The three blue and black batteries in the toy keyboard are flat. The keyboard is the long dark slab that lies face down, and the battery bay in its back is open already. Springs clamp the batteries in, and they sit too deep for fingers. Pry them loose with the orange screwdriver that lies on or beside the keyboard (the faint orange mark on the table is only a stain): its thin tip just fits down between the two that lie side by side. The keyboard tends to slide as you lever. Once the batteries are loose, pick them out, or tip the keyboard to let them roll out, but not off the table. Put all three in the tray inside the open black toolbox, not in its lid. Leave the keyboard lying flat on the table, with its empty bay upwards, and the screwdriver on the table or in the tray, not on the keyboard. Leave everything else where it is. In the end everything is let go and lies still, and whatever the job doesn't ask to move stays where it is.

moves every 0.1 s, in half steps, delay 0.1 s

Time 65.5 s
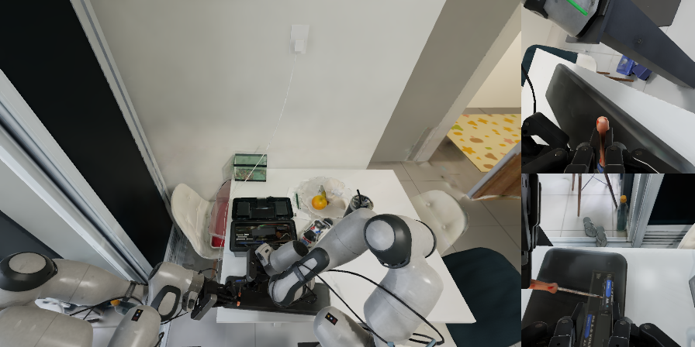C547 R483776343443582498498501600034e586640323 L478769322579561491441571462010e343665296

R494516514502510499500
R495518514502506499500
R495520514502506501500
R495518512
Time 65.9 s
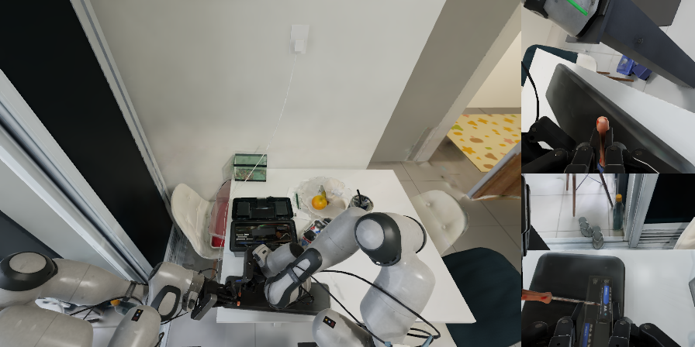C547 R481777344443582500501501600034e581640325 L478769322579561491441571462010e343665296

R496518509
R496514507
R498512507
R499510504
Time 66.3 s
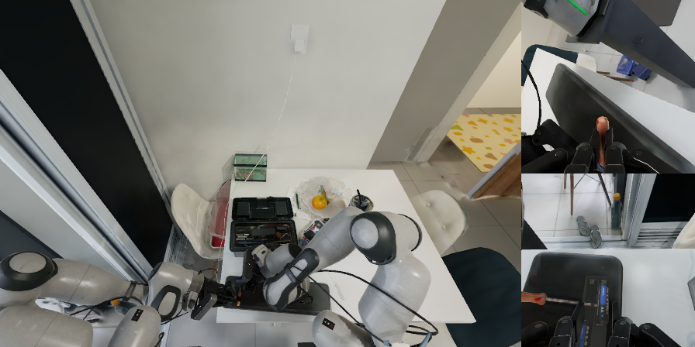C547 R480778345444583501502500600034e579640326 L478769322579561491441571462010e343665296

R499510504
R499510504
R499510502
R498506499
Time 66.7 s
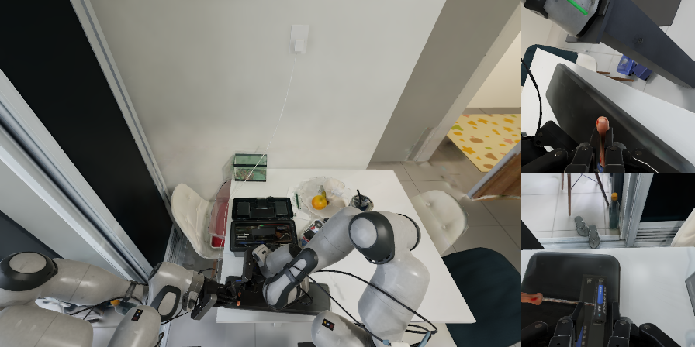C547 R481779345443582502504500600034e579640327 L478770323579561491441571462010e343665296

R498504501
hold
hold
hold
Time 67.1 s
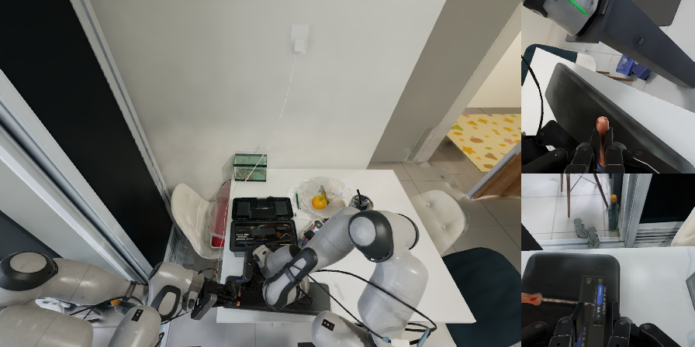C547 R480779345442582502504500600034e579642328 L478770323579561491441571461010e343665297

hold
hold
hold
R501500498499500498466
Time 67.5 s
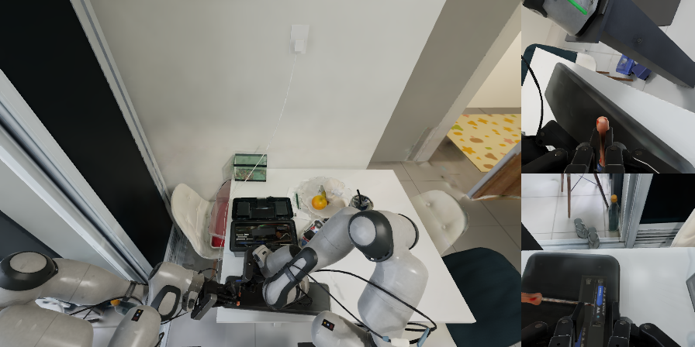C547 R480780345442582502504500600034e579642329 L478770323579561491441571461010e343665297

R501498498499500498466
R501498498499500498469
R501500489498498499478
R501500489498498499480
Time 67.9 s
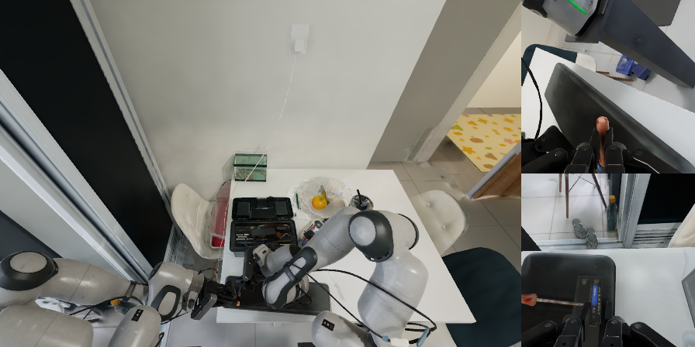C547 R480779347442582503504499600020e579642329 L478770323579561491441571462010e343665297

R501500489498498499480
R503494489498498499480 Le490514494
R503490489 Le490516492
R509470489
R515452488
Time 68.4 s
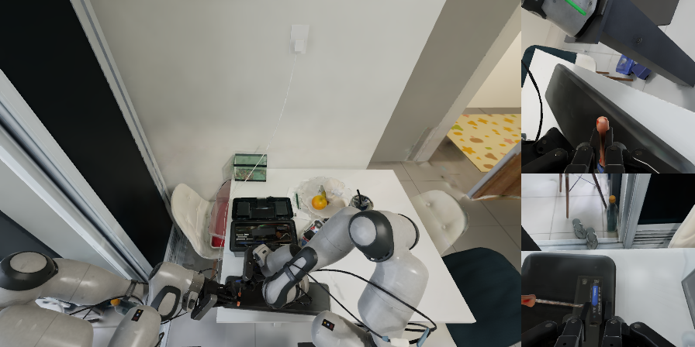C547 R480779346442581503504499600017e581642328 L478769323579561491440571463010e343665297

R530432502499500496486
R545420513499500496487 L497502497
R551436513500500492487 L498502494
R560442521500500492490 L498500494
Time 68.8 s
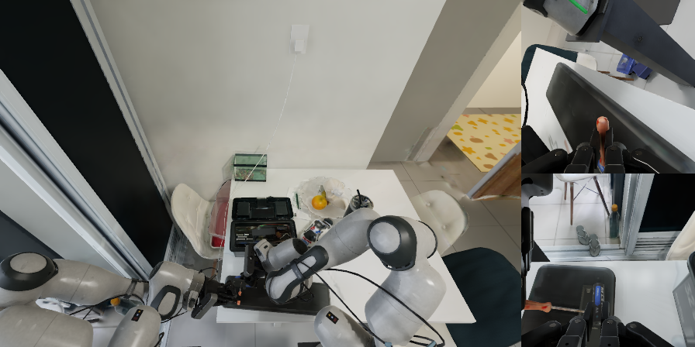C547 R481769348440580501502500600013e589638320 L478770323579561491441571462010e342667296

R561446525500500492490 L499500496e488516487
R561440533500500492490 Le488516487
R564438538498500494490 L499496502501498504490
R564436545 L498492507502498506490
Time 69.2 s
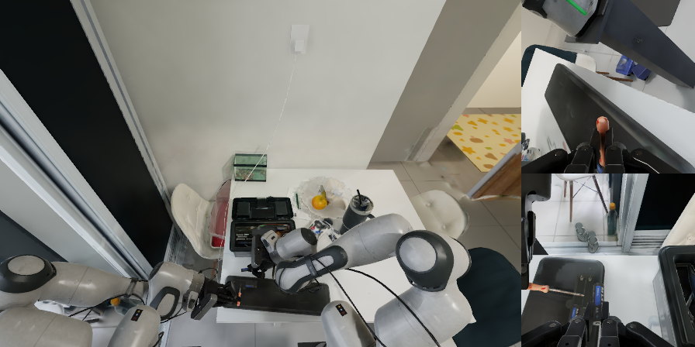C547 R489760352441581501501499600013e600635308 L478770323579561491441571462010e341668295

R561434550 L498492507503498510490e521464509
R544450538 L498492507503500510490
R546454539 L494488510505498517490
R554458539499496498490 L491484513507496525490
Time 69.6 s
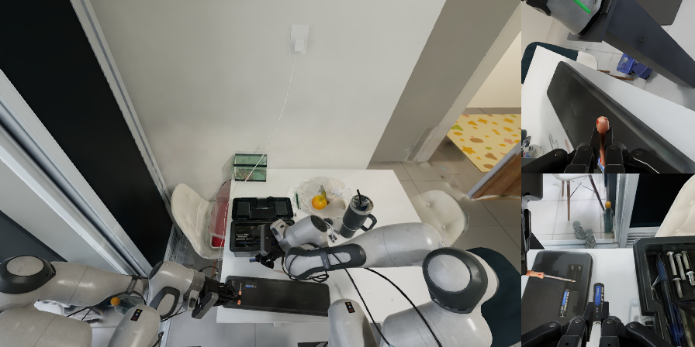C547 R497752359442581501502500600013e610636298 L479768324578561492441570460010e342667295

R565456547 L488482516509496533490
R554464539 L486488508510498528490e576382506
R559466542e547530466 L485488504509498533490e584378498
R564468543e543530469 L486488504509496533490
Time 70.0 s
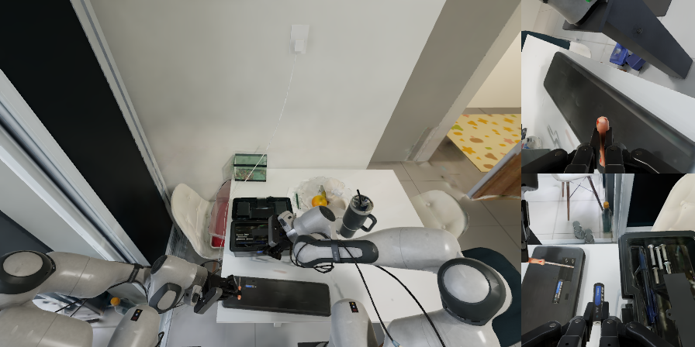C547 R505747366442581500502501600013e616639293 L479765327572569495435565460010e347658295

R574464550501496498490 L486482510510494537490
R561470541 L484494502508496531490
R563476547 L479504506507494533490e573414480
R564480553501496496490 L478512512506492536490e574424484
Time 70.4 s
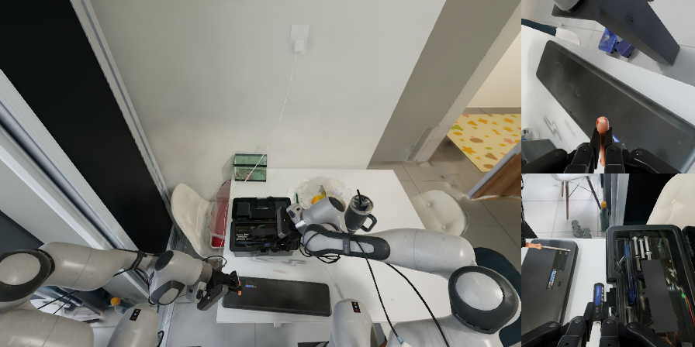C547 R513743372441581500501500600013e621643289 L478761330563578500428558461010e355646293

R573484563501494496490 L481510522506492538490
R559492550501496496490 L487506522508496529490
R558498555 L488510532510496528490
R558504559499496496490 L487514537510494530490
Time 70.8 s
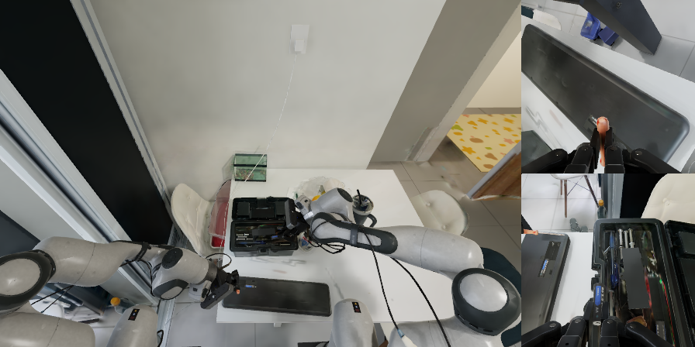C547 R521740380441581500500499600013e623645289 L476762332551586503422548459010e361639291

R563506572498494494490 L487516543509494535490
R549506559498496494490 L493514535510496528490e578452512
R548512563499496496490 L497516542509496533490
R550522567 L501518548510494537490
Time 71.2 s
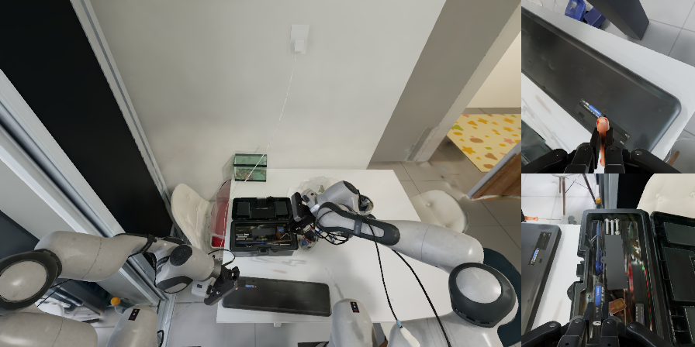C547 R528741389441581500498499600013e624648292 L473763337539592507418538457010e368634291

R546524562499496496490 L502516547511496534490
R536542555 L504522561513494540490
R523558548 L501534572513492546490
R516558535498498494490 L498544583513492548490
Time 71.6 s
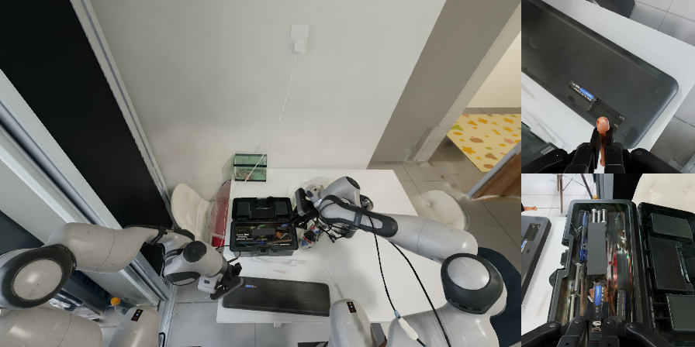C547 R533745397441581499498500600013e624650298 L471767343524596511415526455010e378630295

R509550526 L499550594516492550490e691466545
R508532523 L502538584517494541490
R510518520 L507534577518496535490
R513508517 L509532564516498527490
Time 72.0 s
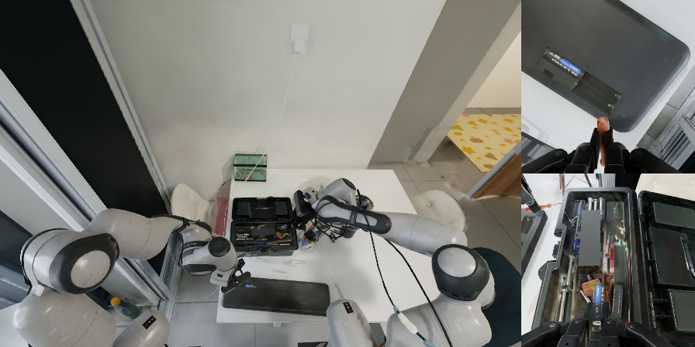C547 R532752399441581496496502600013e624653303 L469775352502599514413509451010e397627303

R515504517 L508534552512498522490
R514504515 L510530537506498515490
R514504515 L516530521502500508490
R511504511 L520530511
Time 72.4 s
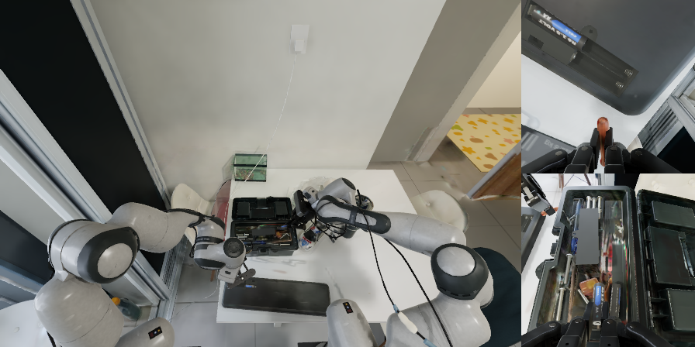C547 R533752400442581497496501600013e624654304 L467780360490597520414501449010e404630310

R508504506 L520528505
R503502503 L521526501
L520522499501504502490
L522516498
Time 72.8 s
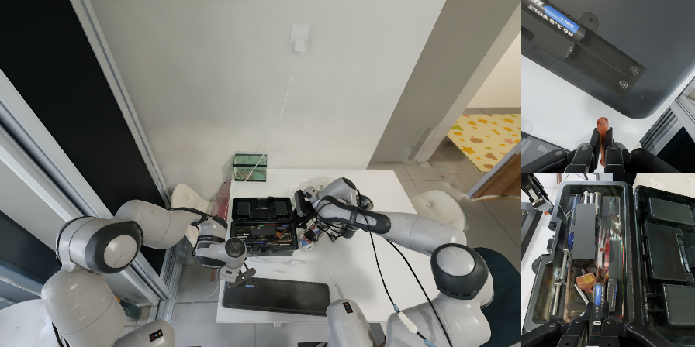C547 R534752401443582498496500600013e624654304 L466784362489597520414500449010e403633315

L524514498
L524514498
L522510496
L520506497
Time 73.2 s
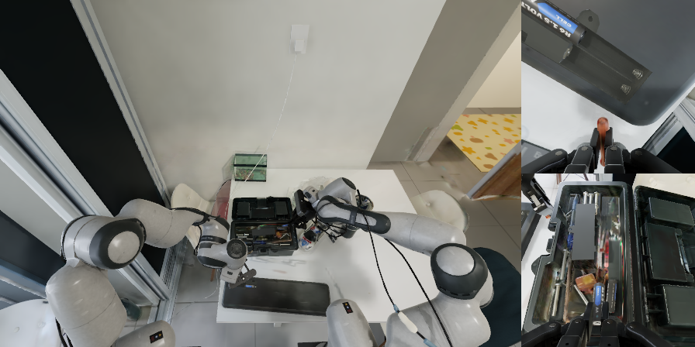C547 R534752401443582498497500600013e624654304 L467787362488597520414500449010e403635317

L520502497
L520500497
L520500497
L519498495
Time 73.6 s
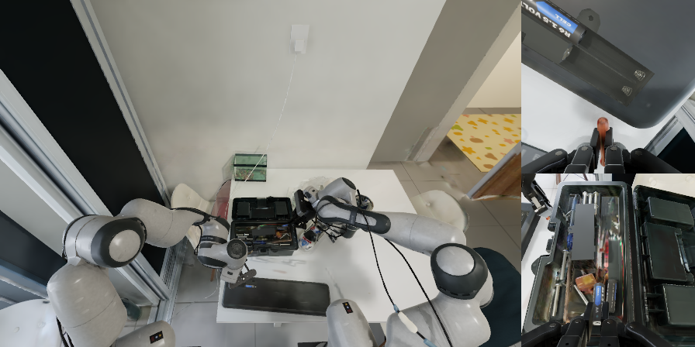C547 R534752401443582498497500600013e624654304 L467787362488597520414500449010e403636318

L517498495
L512498497
hold
hold
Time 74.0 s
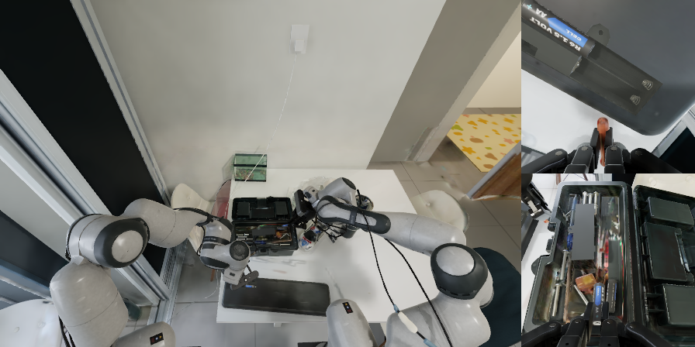C547 R534752401443582498497500600013e624654304 L470787361488597520413500450010e405636319

L494498502
L494498502
hold
hold
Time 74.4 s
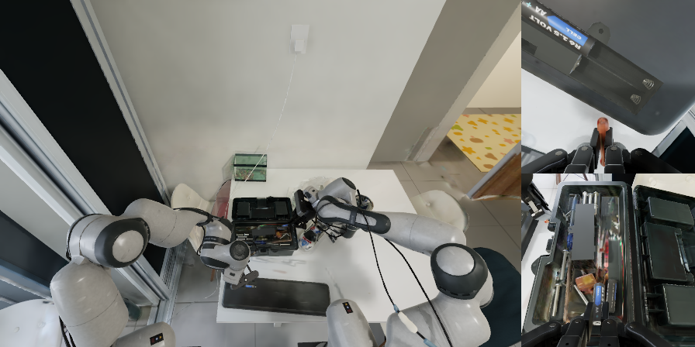C547 R534752401443582498497500600013e624654304 L469788362488597520413500450010e405636319

hold
R496514499 L498498499500500500516
R489526499 L498496499500500500516
R483544498 L498496499500500500516
R476556496 L498496499500500500514
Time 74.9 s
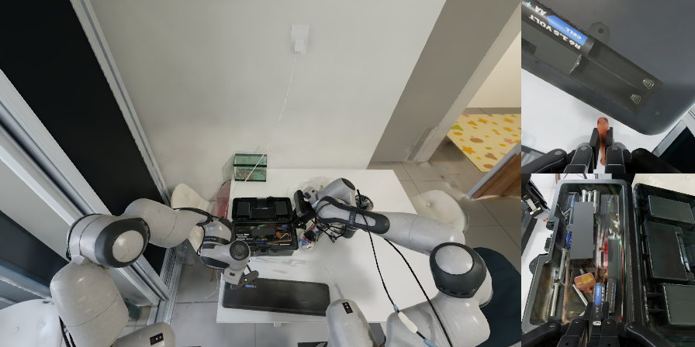C547 R533754401443582498497500600013e623654305 L469787362488597520413500450016e405636319

R480550495 L498488499500500500505
R484540494 L499480498
R490522494 L499458496
R493510496 L498440492
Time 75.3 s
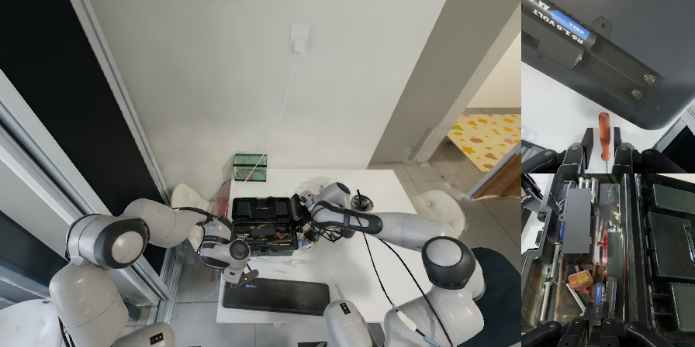C547 R532761401444583498497500600013e622655309 L469786363488597521414500449026e405635317

R493504496 L480422489
R493502496 L463412487
R492502494 L459430488
R492502494499500504514 L445434488
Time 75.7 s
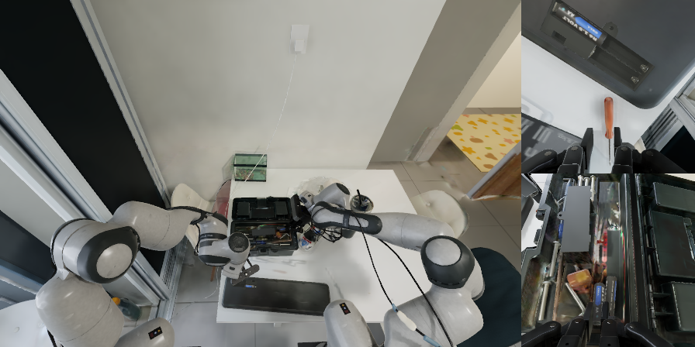C547 R532762401444583498497500600013e622655309 L469775362489598519414501448026e405629308

R492502494499500504510 L438436486e514448376
R493502496499500504510 L434432487e449470406
R495500497 L421434491503500503512e392492430
L417428494500496500512e346512447
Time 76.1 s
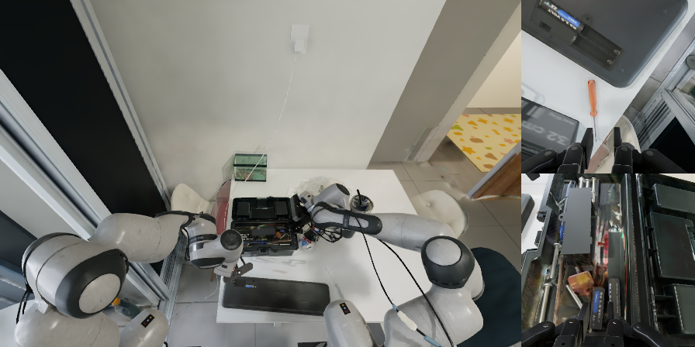C547 R531762401443582498497500600023e622656310 L462767360486597521414499449027e404622293

L426420502500494494510e321528452
R504490499 L432420508501488487513
R506480500 L434424510502484485512
R506474498 L434432508502482485510
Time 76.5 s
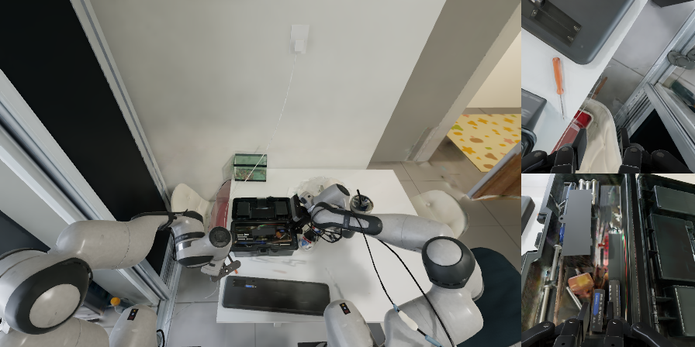C547 R531762401442582498497500600023e623657309 L447760359481596519418495443045e390623286

R507452496 L430436509503480487512
R508436490 L427440512504480491511
R510426485 L423440515506478492510
R509426466495496497500 L421442515506478492512e407548426
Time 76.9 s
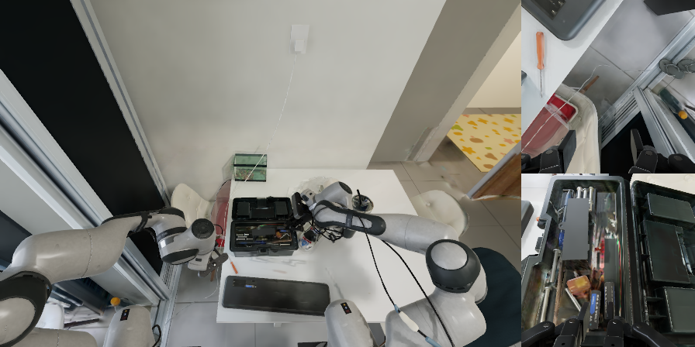C547 R531756402442581500498498600023e624656307 L435754359481597515426496433061e374627278

R507428450495498495500 L417442516507478494511e415548424
R503430437495498495500 L417442516509476494509
R491450422494498487513e483442436 L415442517509476494511
R480468410493500481513 L414442517509474494511
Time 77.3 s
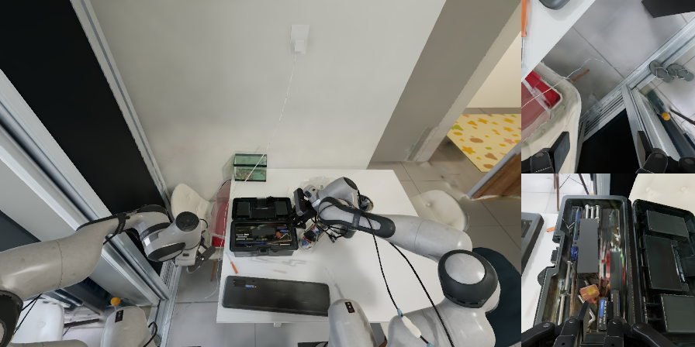C547 R531745398441581501498497600024e626653300 L421749359479597511436495423073e365632269

R472484404493500475510 L412442518509474495511
R462502407493502469510 L416444519509476495506
R456518415496502462509 L420444520509478495505
R452528422497504459507 L423444523510478497500
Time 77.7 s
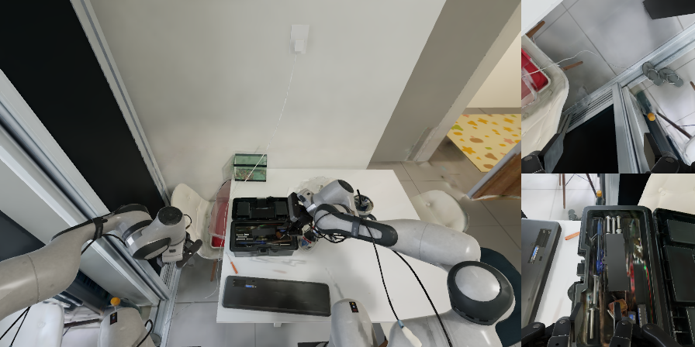C547 R525741386446584499498500600041e623647293 L409745358479597509447496415087e360635260

R468528442499504465500 L440450525508484498500
R467532449500504463500 L452454523508488498500
R466534451500506463500 L461458523506492498500
R456536446502506462500 L463460523506492500500
